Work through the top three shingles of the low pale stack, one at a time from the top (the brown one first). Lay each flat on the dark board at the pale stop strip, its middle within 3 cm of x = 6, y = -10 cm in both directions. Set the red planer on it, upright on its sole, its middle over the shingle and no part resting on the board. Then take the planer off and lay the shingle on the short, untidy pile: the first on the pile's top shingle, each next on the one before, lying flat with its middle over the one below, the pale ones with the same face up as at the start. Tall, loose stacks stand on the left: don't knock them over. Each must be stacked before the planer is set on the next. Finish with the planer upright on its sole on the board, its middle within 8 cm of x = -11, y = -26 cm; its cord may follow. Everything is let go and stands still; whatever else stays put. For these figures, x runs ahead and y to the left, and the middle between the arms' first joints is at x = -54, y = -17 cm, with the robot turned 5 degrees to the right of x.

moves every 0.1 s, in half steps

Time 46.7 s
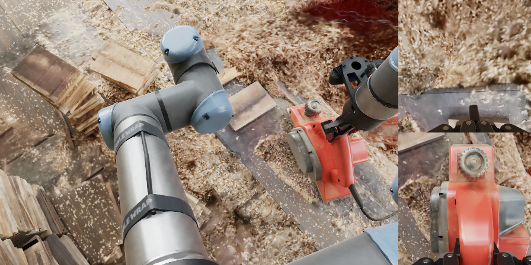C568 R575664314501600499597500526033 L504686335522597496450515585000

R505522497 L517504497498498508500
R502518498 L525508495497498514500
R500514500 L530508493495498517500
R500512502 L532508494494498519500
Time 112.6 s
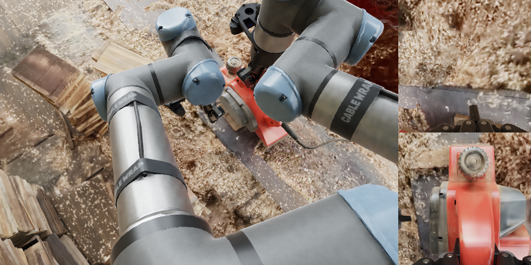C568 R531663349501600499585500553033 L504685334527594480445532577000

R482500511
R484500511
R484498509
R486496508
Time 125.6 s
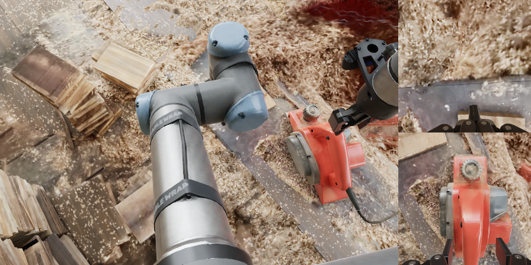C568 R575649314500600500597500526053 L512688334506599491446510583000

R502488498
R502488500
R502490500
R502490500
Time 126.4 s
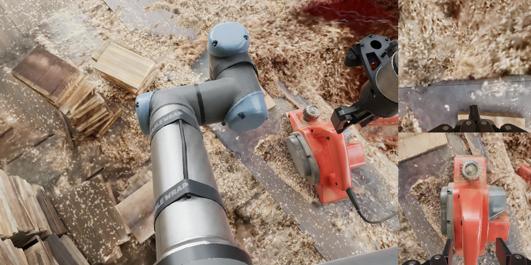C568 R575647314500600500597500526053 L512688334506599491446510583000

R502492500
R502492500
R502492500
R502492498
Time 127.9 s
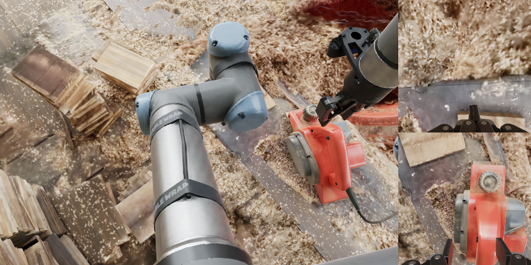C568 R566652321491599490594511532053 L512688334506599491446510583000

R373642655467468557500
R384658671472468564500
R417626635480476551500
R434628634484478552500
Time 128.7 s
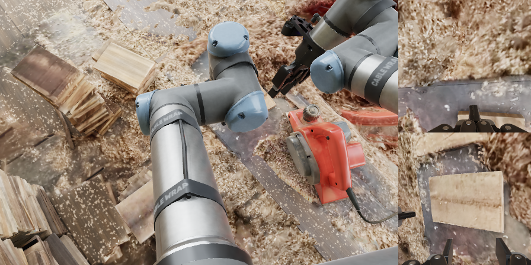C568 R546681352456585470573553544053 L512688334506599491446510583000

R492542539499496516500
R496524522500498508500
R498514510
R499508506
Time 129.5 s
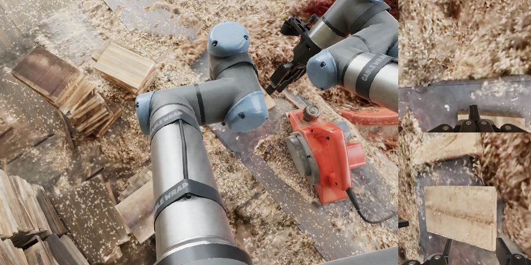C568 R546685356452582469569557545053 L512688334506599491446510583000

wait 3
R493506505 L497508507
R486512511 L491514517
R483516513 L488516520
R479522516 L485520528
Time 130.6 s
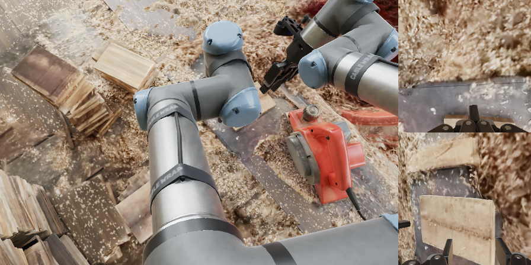C568 R542689359452582469569557544053 L510692338506599491446511583000

R487534504 L495532513
R490532500 L496530509
R494528501 L497528506
R496520499 L497522504
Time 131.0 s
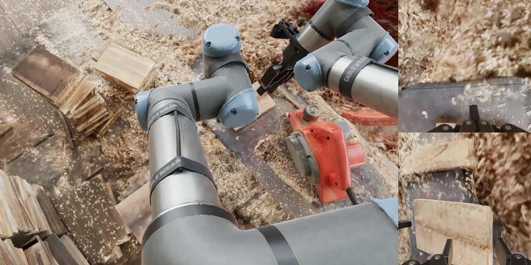C568 R541693360452582469569557545053 L509695339506599491446510583000

R498516498 L500516502
R498508498 L500508500
R497504495 L502504502
R495502495 L504502503
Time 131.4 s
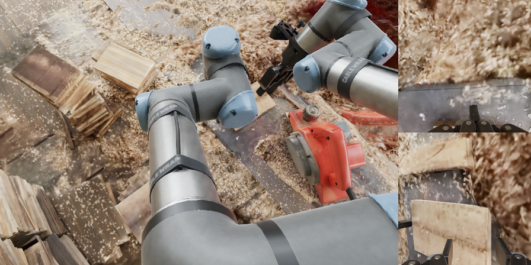C568 R541694360452582469569557545053 L509697339506599491446510583000

R493502495 L506502503
R491502492 L507500505
R489502492 L511500508
R488502490 L513500509
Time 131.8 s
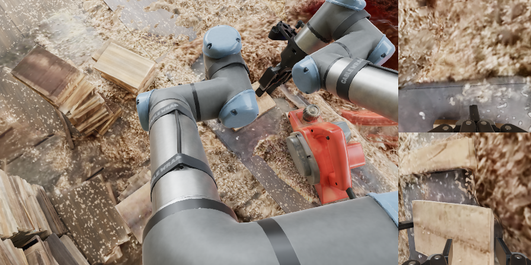C568 R540694359452582469569557545053 L510697339506599491446510583000

R486502487 L515500509
R490502490 L513500509
R492502490 L509500506
R493502493 L507500505
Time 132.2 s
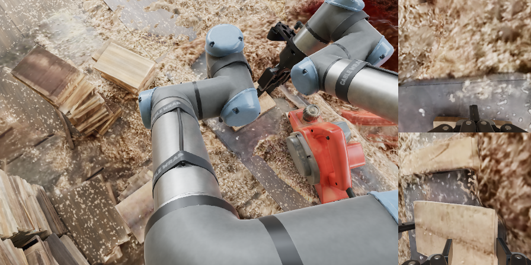C568 R539694359452582470569557545053 L511697340505599491446510583000

R493502493 L507500505
R495496493 L507494505
R495492493 L507490503
R495480493 L507478503
R495468493 L507466503
R493466493 L505466505
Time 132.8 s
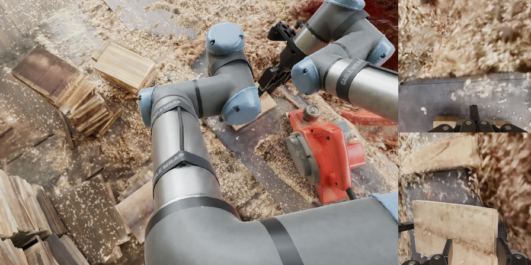C568 R540693359452582469569557544053 L511695340505599491446511583000

R493458495 L505460505
R493454495 L505456505
R493452495 L505454505
R493462497 L505462505
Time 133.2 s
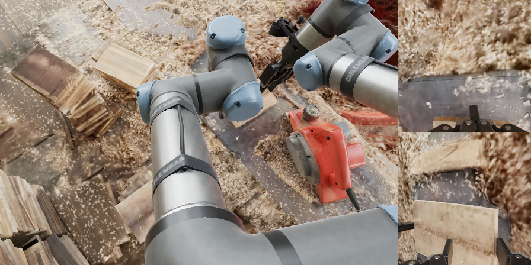C568 R540689359452582469569557544053 L511691340505599491446511583000

R493472497 L505472505
R493482497 L505482505
R493488495 L505490505
R493490495 L505492505
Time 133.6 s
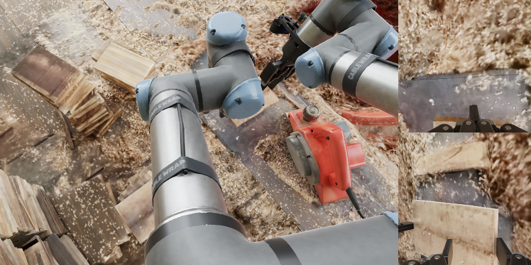C568 R540687359452582469569557544053 L511689340505599491446511583000

R493492495 L505494505
R493492495 L505494505
R493494495 L505496505
R493494495 L505496505
R493494495 L505496505
R493494495 L505496505
R493494495 L505496505
R493494495 L505496505
R493494495 L505496505
R493494495 L505496505
R486488487 L499490496
R479482480 L494484487
R473478470500498500500 L488478479500498500500
R470476466 L485476473
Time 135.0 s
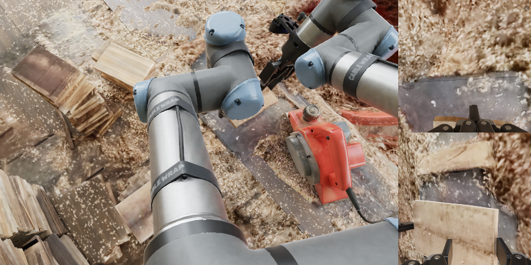C568 R539685357452582469569557544053 L510687339505599491445511583000

R471478468 L486478475
R472476466 L487476473
R470474466500498498500 L485476473500498500500
R468474463 L483474470
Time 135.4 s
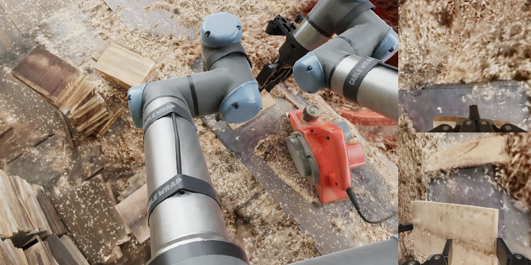C568 R536683354453583469570556545053 L507685335505599490445511583000

R469472461 L482474468
R472476466 L487478473500498500500
R472476466 L485478473
R470474466500496500500 L485478473500498502500
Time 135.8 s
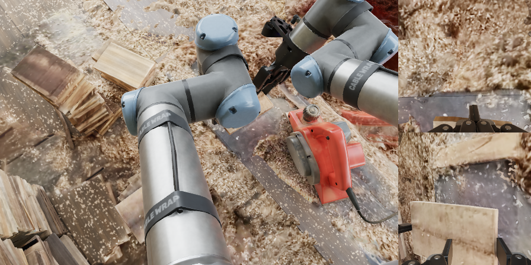C568 R533680351454583469570555545053 L505682331504599490444511582000

R468472463 L483476470
R469472461 L482474468
R472476466 L487478473500498500500
R472476466 L485478473
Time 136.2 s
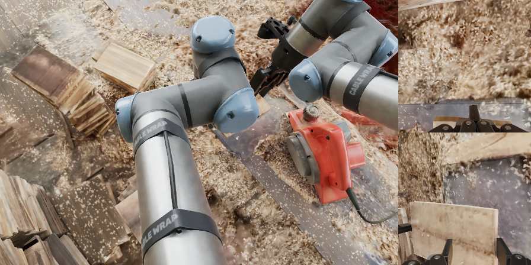C568 R530678347455583469570555546053 L502679328504599489443511582000

R472474464500498500500 L485476473500498500500
R470474464 L483476470
R469472461 L482474468500498500500
R472476466 L485478473
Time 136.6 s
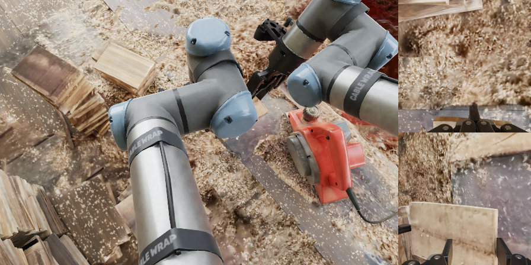C568 R528675344455584469570555546053 L500676324503599489442511581000

R472474466500498500500 L485478473500498500500
R470474466 L485478473
R470472464500496498500 L483476470500498500500
R469472461 L482474468498498500500
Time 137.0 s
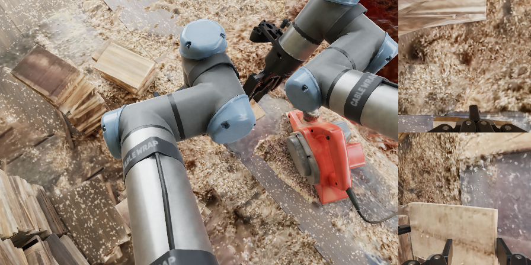C568 R525673341456584469570554547053 L498674320503599489442511581000

R472476464 L487478473
R472476464 L485478473500498500500
R472474464 L485478471
R471472462 L483476470500498500500
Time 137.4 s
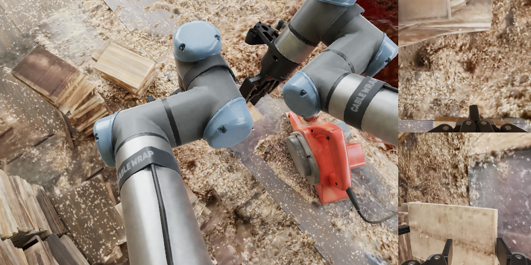C568 R523670337457585469570553547053 L495671317503599488441511580000

R469470461500496502500 L482474468
R474474466 L487478473
R472474464 L485478473500498500500
R472474464 L485478473
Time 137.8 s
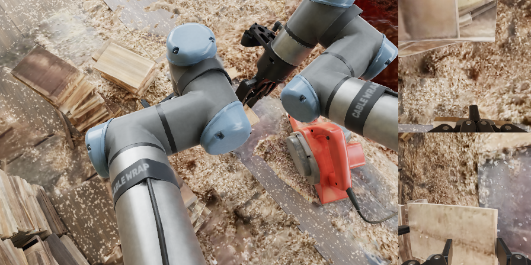C568 R520667334457584469569553548053 L493668313502599488440511579000

R471472462 L483476470
R469472459500496500500 L482476468500496498500
R474476465 L487478473
R472474464 L487478473
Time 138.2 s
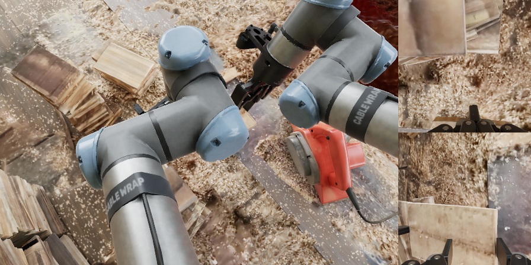C568 R517665330457585468569553549053 L490666309502599488439511579000

R472474464500496502500 L485478473
R473472462 L483476470
R471470460500496502500 L484476468
R474474465 L487478473
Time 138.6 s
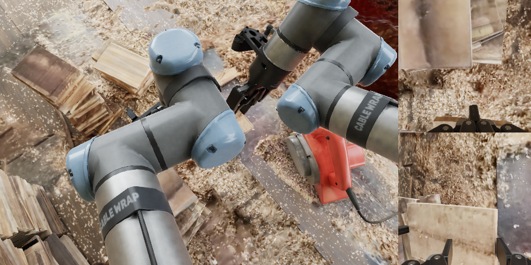C568 R515663327457585468569553550053 L488663306503599488439511578000

R472474464498496502500 L485480473502498498500
R473476462 L485480473
R471474462498494502500 L481478470
R469472459 L480478468
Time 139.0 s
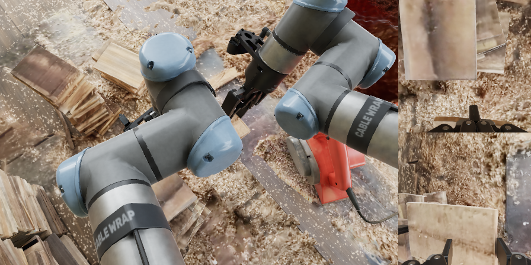C568 R512660323458584467568553550053 L485660302503599488438511578000

R472474464 L485480473
R470476464 L483482472500498500500
R470476464 L483482470
R469476461498496502500 L480482468
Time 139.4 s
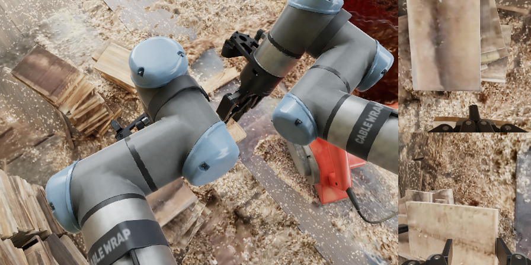C568 R510658320458584466567554551053 L483658299503599488438511578000

R467474459 L478482465
R470478464 L483486472
R471478462 L481486470
R469480461499498504500 L481488470
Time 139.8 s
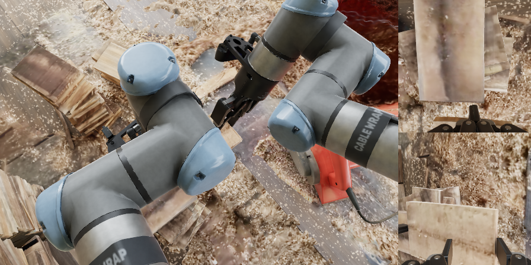C568 R507656316459584465567554551053 L480656295502599488437511577000

R467480459 L478488467500498498500
R466480457 L476488465
R471482462497498504500 L481490470
R471484460 L481490470
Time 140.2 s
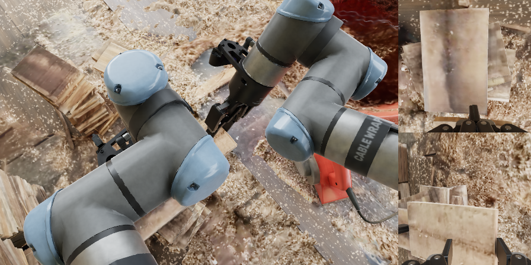C568 R503654312458584465566554552053 L477655291503599488437511577000

R469484459 L479490470
R467484457497496504500 L478490467500500500500
R466484455 L476490465
R471486462 L481492470
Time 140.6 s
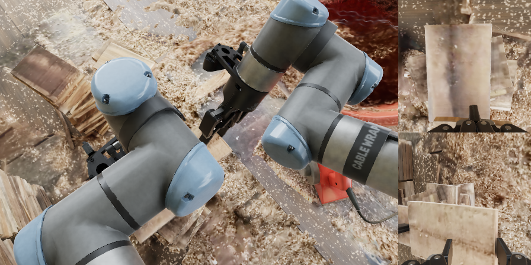C568 R500653308458583464566555552053 L474653287503599488437511577000

R469486459 L479494470498500500500
R469486459 L479494470
R467486457 L478494467
R466486455 L476494465500498500500
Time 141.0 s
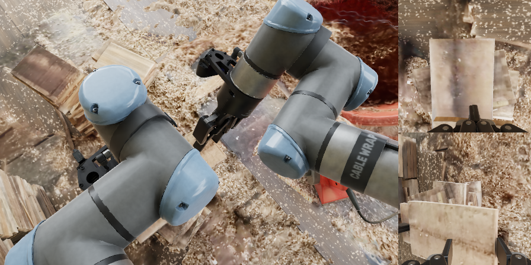C568 R497652304458583464565556552053 L471653283502599487437512577000

R471488462 L479496470
R469490459497498504500 L479496470
R469490459 L479496470500500500500
R467490457 L478496467
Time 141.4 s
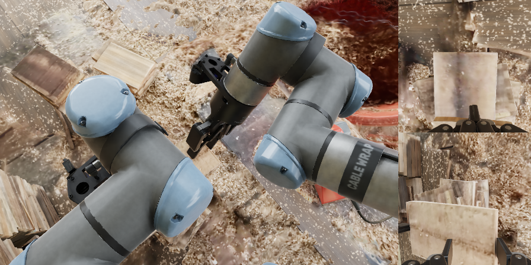C568 R494652301457583464565556552053 L468652279502599487436511576000

R466490455 L474496465
R471490460 L479498470
R469490459 L479498470498500500500
R469492459497500504500 L477498469
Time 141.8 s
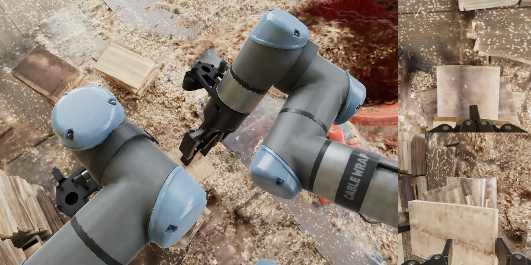C568 R491651297457582463564557551053 L465651275501599486436511576000

R467492457 L476500467
R466492455 L476500465500500502500
R471492460 L479500470
R471494460 L479502470
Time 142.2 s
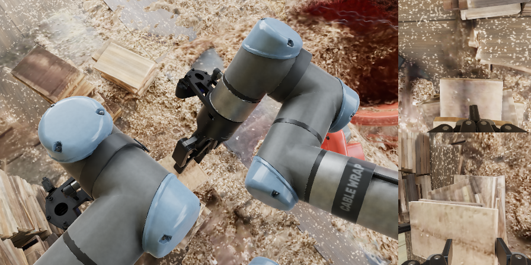C568 R487651292457582463564557551053 L461651271501599485436512576000

R469496459 L477504469
R467498457499498504500 L476504467
R466498455 L474506465498500500500
R471500460 L479506472
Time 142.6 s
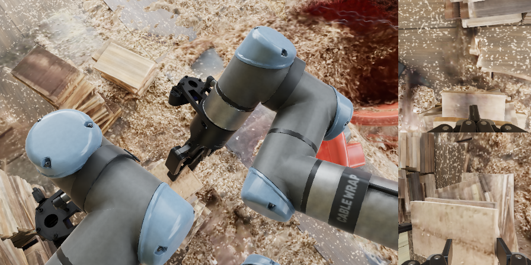C568 R484651288456582463564558551053 L458651266500599485436511576000

R476512467 L484516477
R481522472 L489526484
R484532477 L492536486
R486538479 L494540489
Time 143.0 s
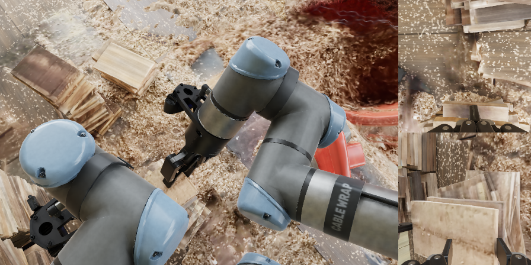C568 R482653286456581462563558551053 L456654264500599484436512576000

R487536483 L497540493
R490532486 L501536496
R492526488 L502530498
R494522491 L504526501
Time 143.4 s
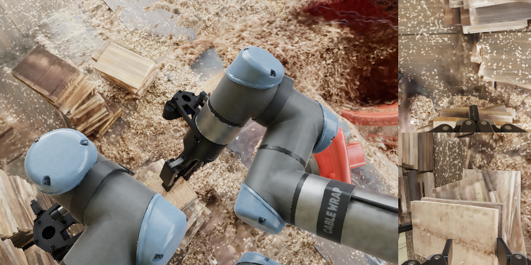C568 R481658285456581462563558551053 L455658263500599484436512576000

R496514491 L504520501
R496508491 L504514503
R499508494 L502508500
R503508496 L498504498
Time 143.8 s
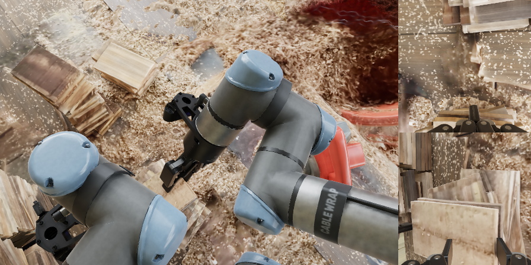C568 R481659285456581462563558551053 L455659263500599484436512576000

R508506502 L493502493
R511506504 L490502490
R515494509 L486490487
R518482514 L484478487
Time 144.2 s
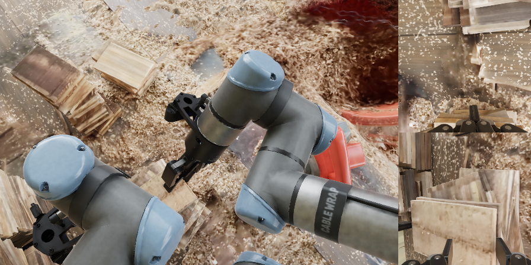C568 R482660285455581462563559551053 L454659262500599485436512576000

R515478509 L488476490
R511468506 L489466492
R507460505 L493460495
R504454503 L494456497
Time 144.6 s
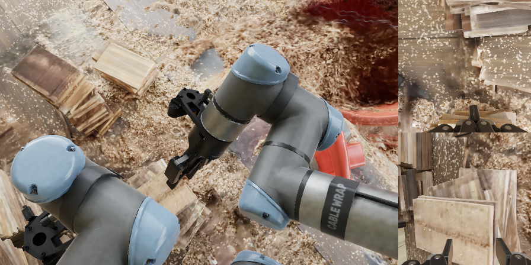C568 R483657286456581462563558551053 L453656261501599485436512576000

R504450503 L496452497
R502452500 L496454499
R502462500 L498464500
R500474500 L498476500
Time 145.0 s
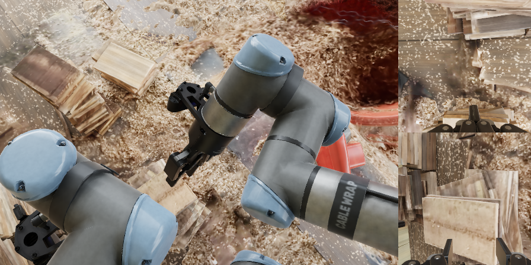C568 R484652286456581462563558551053 L453651261501599485436512576000

R500484500 L498486500
R500490500 L498492500
R500492500 L498496500
R500494498
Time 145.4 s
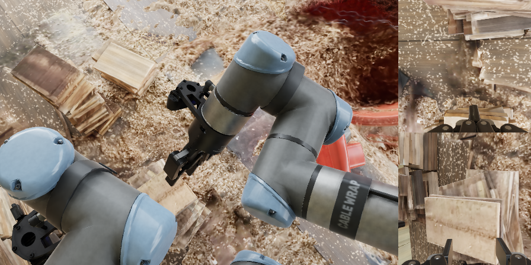C568 R484651286456581462563558551053 L453650260501599485436512576000

R500496498
R500496498
R500498500
hold
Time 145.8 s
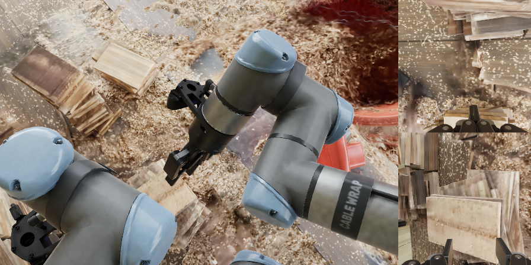C568 R484650286455581462563559551053 L453650260500599485436512576000

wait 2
R507502505 L502500513500504502500
R515502509500498500500 L504500523498510502500
R522502514502496500500 L505500536498516502500
R527502517504496499500 L508500544498518502500
R531502518504496499500 L507500546496520501500
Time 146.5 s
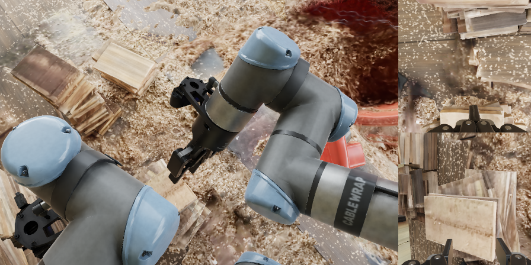C568 R486650288456581462562558552053 L453650264499599484440512579000

R531502520505496497500 L507500546496520501500
R529502520 L507500548496520501500
R526502521 L505500548498520502500
R524502523504500499500 L505500550498520502500
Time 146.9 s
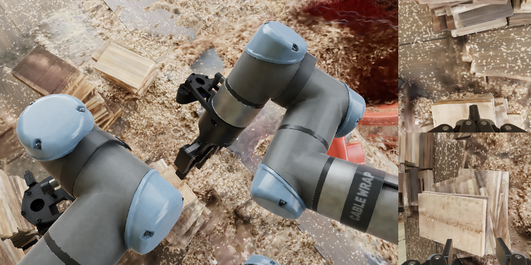C568 R489650290457582463562557554053 L454650269497598482447513584000

R522500523 L505500550498520502500
R522500523504502499500 L503500549498520502500
R522502523 L502502551498520502500
R519502520 L504502545498516502500
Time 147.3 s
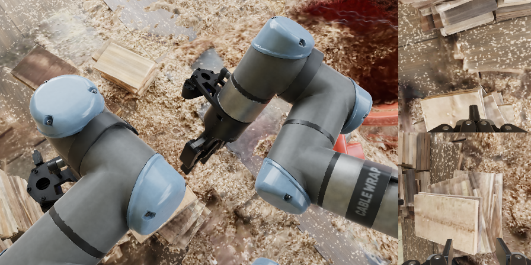C568 R491649293457583464562556555053 L454650275495598482454514587000

R514502521502504498500 L502502545498516502500
R510502522502506498500 L500502545498514500500
R507502526502508498500 L497500546498516500500
R505502527502512498500 L495500548498516500500
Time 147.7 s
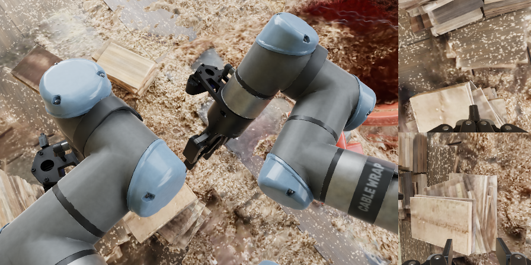C568 R493650295457583466564555554053 L454650280494598481459515590000

R503500529502512500500 L493500549498516500500
R503500529502512500500 L493502549498516500500
R503502529500512500500 L492502551500516500500
R502504523500510500500 L494502542500512500500
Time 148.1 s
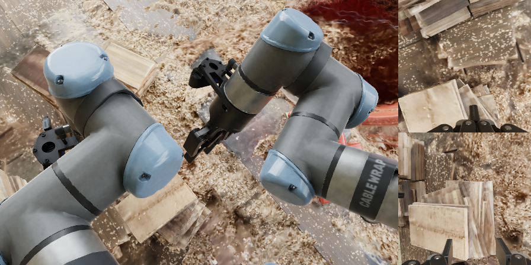C568 R493649298455583468566555551053 L453650286492598481465515592000

R501504525500512500500 L494502542500512500500
R499506524500514500500 L494502542500512500500
R497506528500516500500 L493502546498512500500
R497506528500516500500 L493502548498514500500
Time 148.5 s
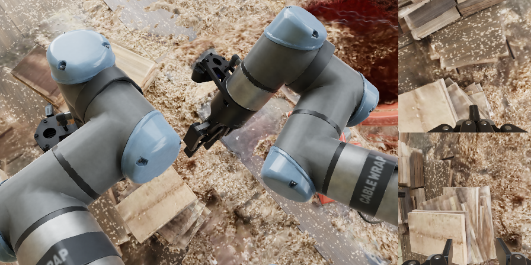C568 R493649301453583470568555548053 L453650290492598481469515594000

R494506529500516502500 L491502549498514500500
R494506529498516502500 L490502551500514500500
R494506529498518502500 L490502551500514500500
R497506524498514500500 L492502541500512500500
